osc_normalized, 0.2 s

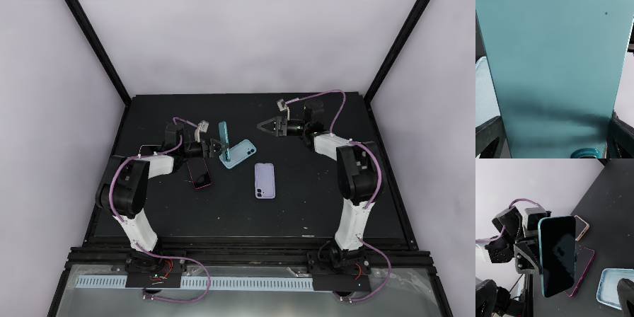R 427 -60 195, 13 99 -10, 58 -16 -80, 93. L 384 87 136, 31 -92 -26, -51 -39 77, 71. Camera -156 -1 940, 52 3 -86, 1 -100 -3

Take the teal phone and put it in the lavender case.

[0.036, 0.005, 0.048, 0.033, -0.096, 0.063, -1.00, 0.057, -0.081, 0.044, -0.089, -0.080, -0.129, 0.35]
